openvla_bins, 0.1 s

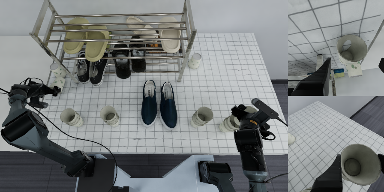R 430 74 642, 56 -24 79, 69 67 -28, 72. L -524 -45 887, 2 -16 99, -98 -20 -1, 98. Camera 869, -2 -41 -91

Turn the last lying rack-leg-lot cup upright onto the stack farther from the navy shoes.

128 130 134 128 128 127 178 127 130 136 128 128 128 252
